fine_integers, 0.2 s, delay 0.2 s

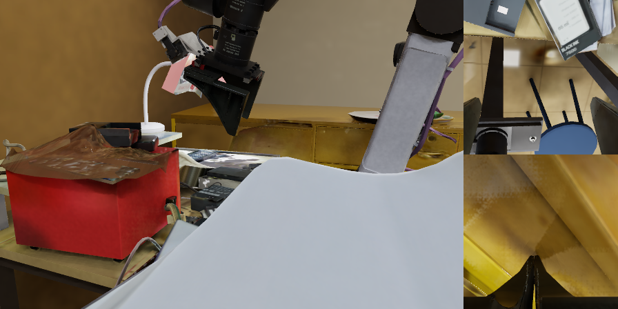R -63 -767 12, 30 -84 -46, -57 -54 62, 0. L 243 171 223, 34 -12 -93, 12 -98 17, 86. Camera 1 770 321, 37 -90 -24, -92 -39 0
-6255,-76739,1240,20693,-4776,7053,0,24285,17101,22329,29444,2224,5089,8598

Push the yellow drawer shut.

-6506,-74652,2048,20515,-4965,6576,4000,24284,17097,22331,29432,2220,5117,8685
